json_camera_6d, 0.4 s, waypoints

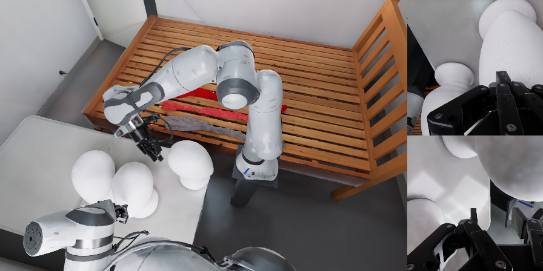R -203 103 941, 46 81 36, 71 -9 -70, 45. L -292 266 786, 22 14 97, -91 -34 25, 0. Camera 1290, 0 -51 -86
{"right": {"position": [-0.203, 0.103, 0.941], "rotation": [0.538, -0.576, 0.616, 0.705, -0.093, -0.703], "gripper": 0.045}, "left": {"position": [-0.292, 0.266, 0.786], "rotation": [-0.359, 0.932, -0.051, -0.908, -0.337, 0.249], "gripper": 0.000}}

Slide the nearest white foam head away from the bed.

{"right": {"position": [-0.188, 0.071, 0.937], "rotation": [0.220, -0.722, 0.656, 0.744, -0.311, -0.592], "gripper": 0.045}, "left": {"position": [-0.192, 0.258, 0.791], "rotation": [0.041, 0.986, -0.159, -0.989, 0.063, 0.137], "gripper": 0.000}}
